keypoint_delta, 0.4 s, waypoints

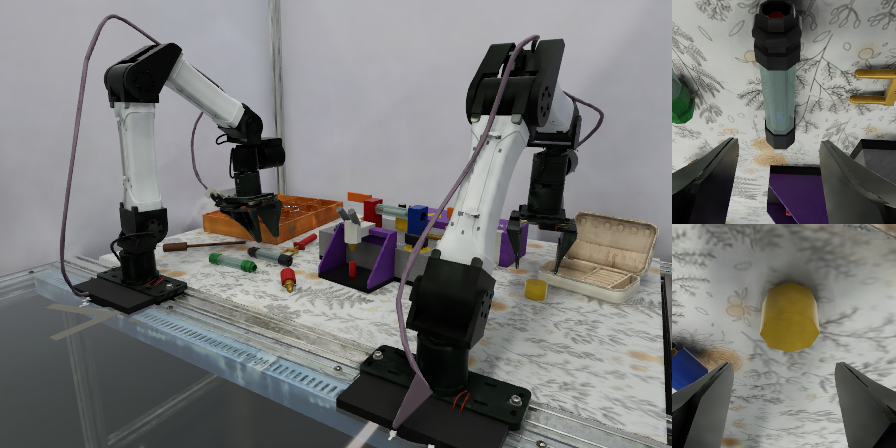R 365 285 787, -1 100 4, 91 2 -42, 61. L -164 288 995, 8 99 -7, 60 0 80, 49. Camera 350, 0 26 97, 100 1 0

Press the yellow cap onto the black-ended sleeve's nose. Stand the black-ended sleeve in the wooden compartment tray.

R499504497504501508500498479 L500526499507499506499500493
